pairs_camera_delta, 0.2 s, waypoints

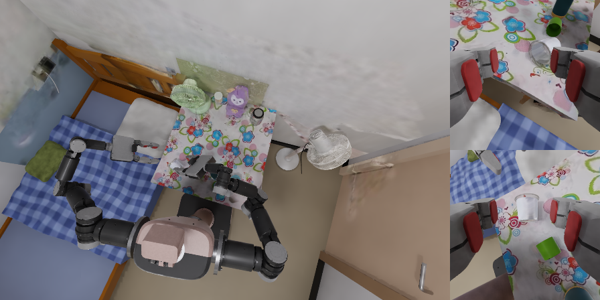R -265 89 1188, -65 0 76, 60 -62 51, 93. L -441 25 1246, 75 15 65, 11 93 -35, 90. Camera 1338, 0 -24 -97

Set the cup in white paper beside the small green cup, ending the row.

done
